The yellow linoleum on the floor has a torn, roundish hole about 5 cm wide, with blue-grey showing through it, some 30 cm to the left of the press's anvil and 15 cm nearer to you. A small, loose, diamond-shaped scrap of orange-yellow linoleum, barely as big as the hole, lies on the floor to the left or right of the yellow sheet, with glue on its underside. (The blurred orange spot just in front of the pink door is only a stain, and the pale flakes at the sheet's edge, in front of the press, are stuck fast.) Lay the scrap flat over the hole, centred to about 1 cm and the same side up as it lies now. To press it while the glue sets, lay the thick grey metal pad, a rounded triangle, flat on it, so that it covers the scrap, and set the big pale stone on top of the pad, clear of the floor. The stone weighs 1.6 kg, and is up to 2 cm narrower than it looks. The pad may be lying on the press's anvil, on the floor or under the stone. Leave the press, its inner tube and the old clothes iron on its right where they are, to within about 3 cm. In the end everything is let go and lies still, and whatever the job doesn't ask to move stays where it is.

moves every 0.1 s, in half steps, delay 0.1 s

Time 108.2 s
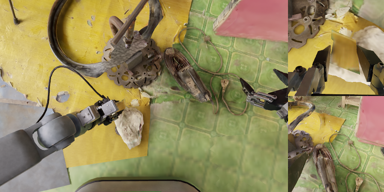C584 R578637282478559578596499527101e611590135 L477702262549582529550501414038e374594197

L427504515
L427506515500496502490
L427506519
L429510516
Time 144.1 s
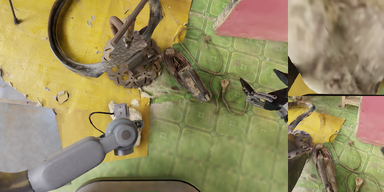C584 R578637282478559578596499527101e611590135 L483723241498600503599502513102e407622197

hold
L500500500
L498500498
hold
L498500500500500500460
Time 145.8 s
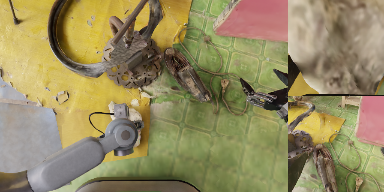C584 R578637282478559578596499527101e611590135 L483723241498600502599502513102e406622197

L488488499e479486511
L482486503
L470488500
L464488498
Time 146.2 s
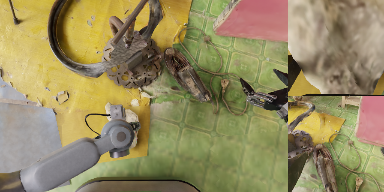C584 R578637282478559578596499527101e611590135 L479722240497600502599503513101e403620197

L500500500500500500490
L500500500500500500490
L514498501
L500498498
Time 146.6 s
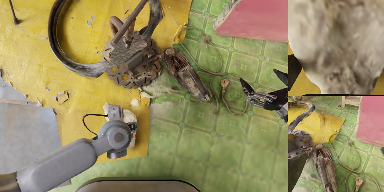C584 R578637282478559578596499527101e611590135 L477722239497600502599502513100e402619197

hold
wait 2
L496498500
L494498500
L486498499
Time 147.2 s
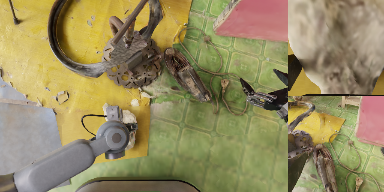C584 R578637282478559578596499527101e611590135 L477721239498600502599502513100e400619196

L482498499
L474498498
L470498496
L466498496
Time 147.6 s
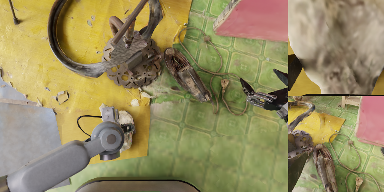C584 R578637282478559578596499527101e611590135 L473721238498600502599501513100e397617195

L468498496
L468500496
L466500496
L464500496
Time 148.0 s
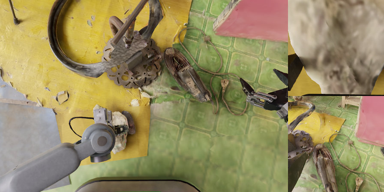C584 R578637282478559578596499527101e611590135 L467721237499600502599501513099e392614193

L462500494
L460502493
L460502493
L460502495500504502490
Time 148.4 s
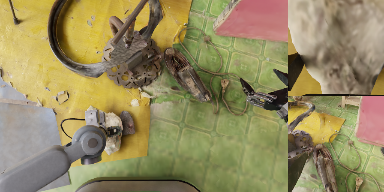C584 R578637282478559578596499527101e611590135 L460721235499600502599501513099e387610191

L458504495
L456504495502504502490
L456506493502506502460
L500500500500500500460
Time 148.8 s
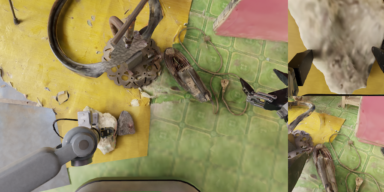C584 R578637282478559578596499527101e611590135 L456719235500600502599500510074e383607190

L500500500500500500460
L500492498500500498460
L502488494500500498460
L514492493498500498470
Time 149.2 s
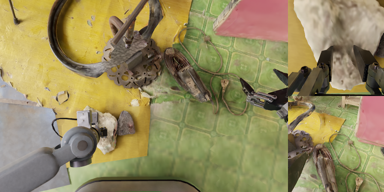C584 R578637282478559578596499527101e611590135 L456716236499600503600500510022e383607190

L508500495498500500486
L500504496
L494506498
L494506498
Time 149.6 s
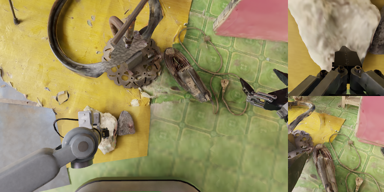C584 R578637282478559578596499527101e611590135 L458715235501600503600499510000e383607190

L494506496500498502540
L494506496500498502540
L496504494500500502540
L498502494500500502540
L500502494498498500540
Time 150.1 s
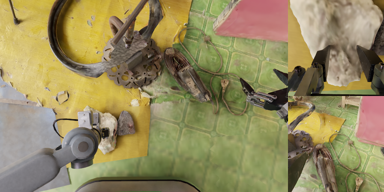C584 R578637282478559578596499527101e611590135 L457716235499600503599500510046e383607190

L502500494498498500540
L500500494500498502533
L502500496500498502520
L502500494500500500509
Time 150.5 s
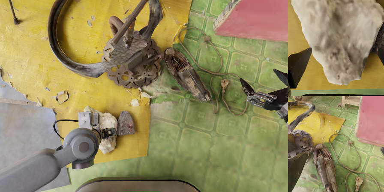C584 R578637282478559578596499527101e611590135 L457716234499600503599501511095e383607189

L502502496
L500508494
L498514494
L498512494
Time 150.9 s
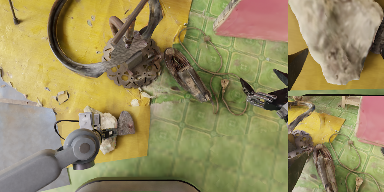C584 R578637282478559578596499527101e611590135 L457716234499600503599501511100e383607189

L500510496
L500510498
L498508496
L498504496
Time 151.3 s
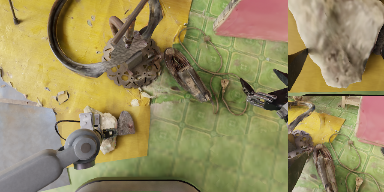C584 R578637282478559578596499527101e611590135 L457718234499600503599501511100e384608189

hold
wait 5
L500504500
L500510500
L498514502
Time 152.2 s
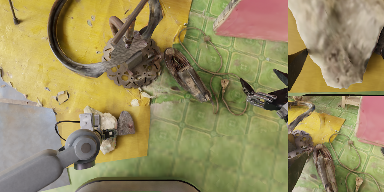C584 R578637282478559578596499527101e611590135 L457719233499600503599501511100e384608189

L498514502
L498514502
L498514500
L498514500
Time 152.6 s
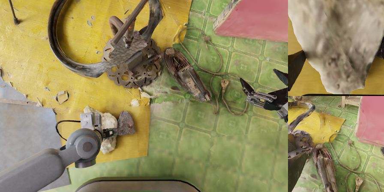C584 R578637282478559578596499527101e611590135 L457722234499600503599501512100e385609189

L498512500
L498510502
L498508504
L500508504
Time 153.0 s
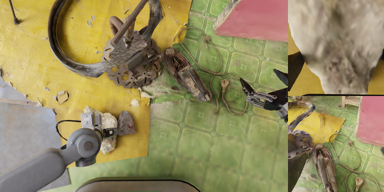C584 R578637282478559578596499527101e611590135 L457724234499600503599501512100e386609189

L500508506
L500506506
L500504506
L502502506
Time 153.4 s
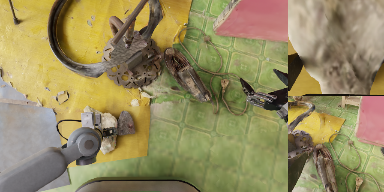C584 R578637282478559578596499527101e611590135 L456726234499600502599501512100e386610190

L500502506
L500500506
L500500504
L502500504
